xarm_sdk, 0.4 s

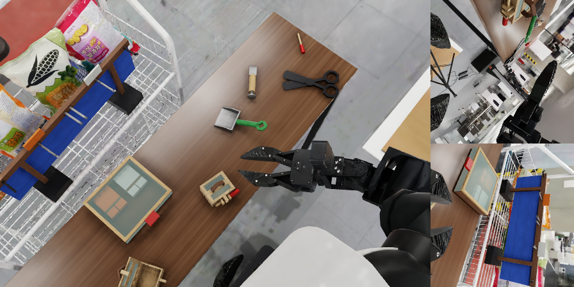R 313 -229 182, 83 42 -36, 47 -88 6, 30. L 169 -83 85, 9 -99 -12, -70 -14 70, 59. Camera 169 43 1054, 24 -29 -93, -76 -65 0
right.set_servo_cartesian([313.3, -228.9, 182.0, 171.2, -68.5, 36.0])
right.set_gripper_position(255)
left.set_servo_cartesian([169.1, -82.6, 85.5, 99.5, -45.0, -1.7])
left.set_gripper_position(507)

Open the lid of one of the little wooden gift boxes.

right.set_servo_cartesian([265.7, -253.9, 135.9, 177.2, -53.1, 47.1])
right.set_gripper_position(242)
left.set_servo_cartesian([224.4, -89.9, 97.6, 123.3, -63.2, -11.2])
left.set_gripper_position(499)
